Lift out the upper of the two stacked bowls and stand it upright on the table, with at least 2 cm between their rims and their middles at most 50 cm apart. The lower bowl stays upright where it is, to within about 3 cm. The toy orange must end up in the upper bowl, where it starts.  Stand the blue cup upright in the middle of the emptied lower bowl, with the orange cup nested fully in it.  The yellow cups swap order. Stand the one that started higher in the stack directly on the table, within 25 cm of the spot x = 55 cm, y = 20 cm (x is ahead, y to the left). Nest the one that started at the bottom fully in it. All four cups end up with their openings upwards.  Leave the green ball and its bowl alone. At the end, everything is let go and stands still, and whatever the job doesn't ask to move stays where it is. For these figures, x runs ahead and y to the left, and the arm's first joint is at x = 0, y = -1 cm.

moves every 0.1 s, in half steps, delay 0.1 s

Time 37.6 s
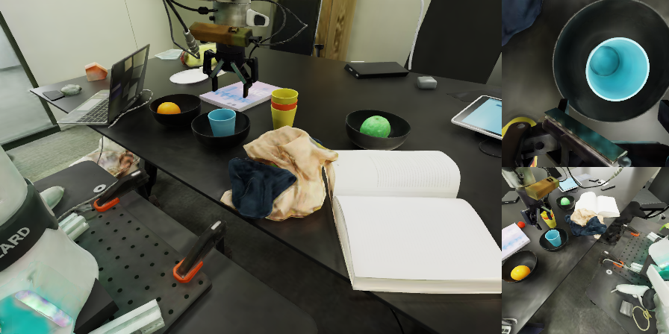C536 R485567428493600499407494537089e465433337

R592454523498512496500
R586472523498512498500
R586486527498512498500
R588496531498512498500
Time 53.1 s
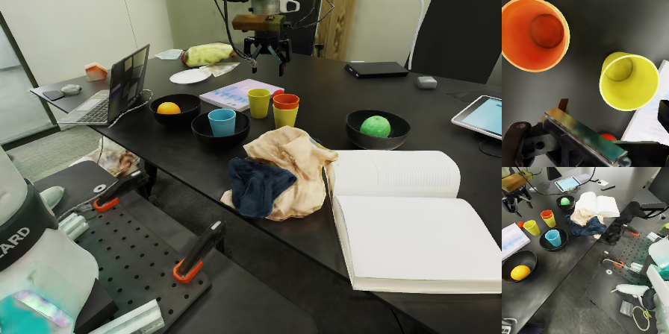C536 R511568463504600503410502543088e469460356

R534484397494514508500
R529492410496512508500
R523494424498510506500
R507492446500506506500
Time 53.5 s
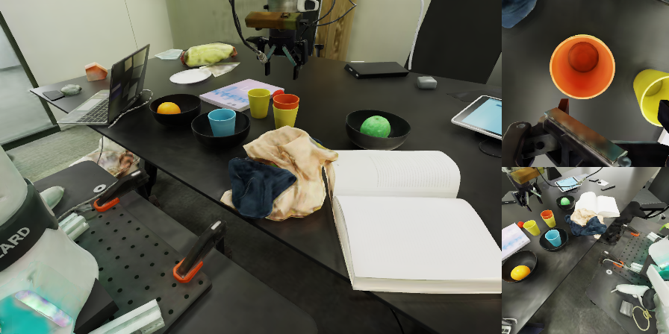C536 R521567448502600500414502551088e473453350

R499502460500504506500
R492510470
R492514474
R492516478
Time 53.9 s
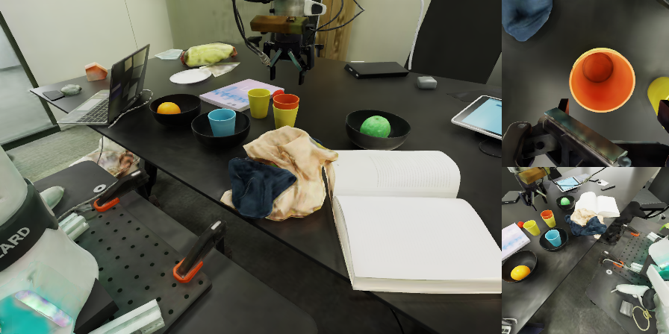C536 R522569444502600499415502552088e474452348

R494512482
R492510486
R492512492
R490514494
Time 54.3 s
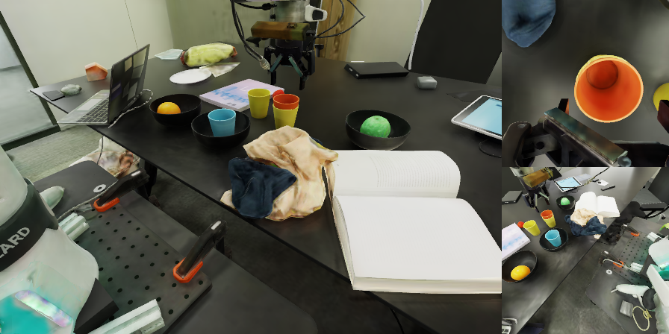C536 R523572442502600499415502552088e474452348

R490516496
R492514498
R492510498
R492506500
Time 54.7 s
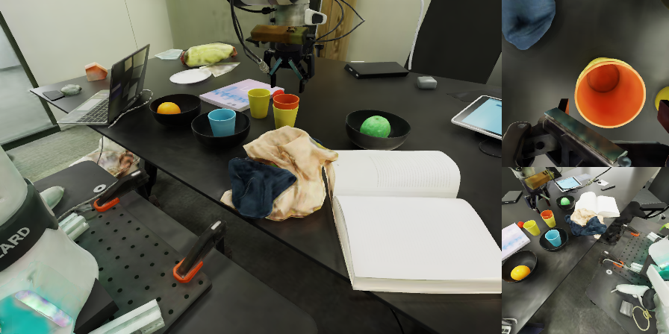C536 R523574441502600499415502552088e474452348

R492502500
R492500500
R492500500
R492500500
R492500500
